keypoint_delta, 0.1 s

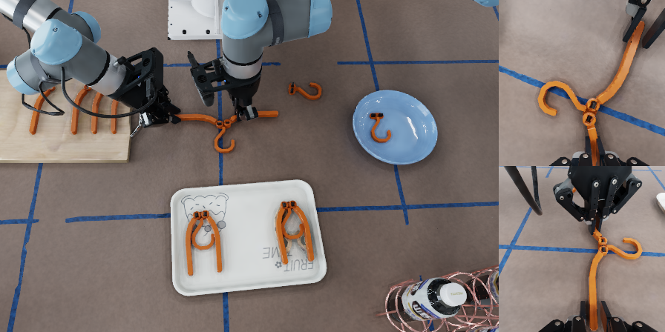R -130 794 492, 57 82 5, 8 0 -100, 24. L 22 792 497, 0 100 -1, -40 1 92, 10. Camera 814, 5 91 42, 100 -6 0

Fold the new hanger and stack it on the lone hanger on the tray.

R500500500499500504500500495 L500509500504500491496500509
